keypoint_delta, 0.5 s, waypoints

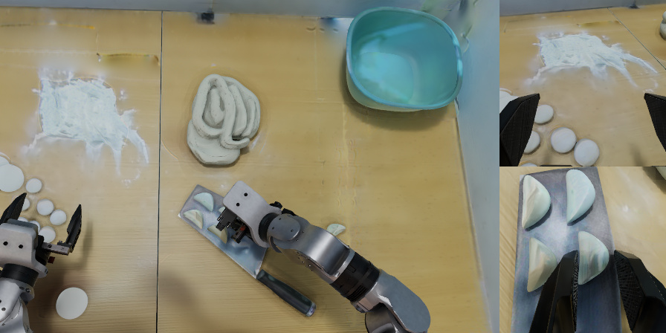R 93 815 124, -45 82 36, 61 -1 80, 26. L -203 760 121, 19 32 93, 98 -1 -19, 82. Camera 839, 14 96 25, 99 -15 0

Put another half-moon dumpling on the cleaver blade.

R516470460518485568560484545 L500500500
